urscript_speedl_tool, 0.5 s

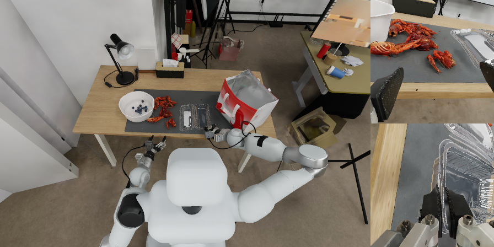R 153 1089 698, -45 62 65, -13 -76 64, 9. L -138 1058 614, 26 22 94, 94 -28 -20, 81. Camera 1151, 2 83 56, 100 -2 0

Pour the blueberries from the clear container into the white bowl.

speedl(in_tool([-0.023, -0.048, 0.030, -0.02, 0.01, 0.00]), a=5) # right
rq_move(180) # right
speedl(in_tool([0.005, 0.050, 0.105, -0.18, -0.49, -0.30]), a=5) # left
rq_move(113) # left
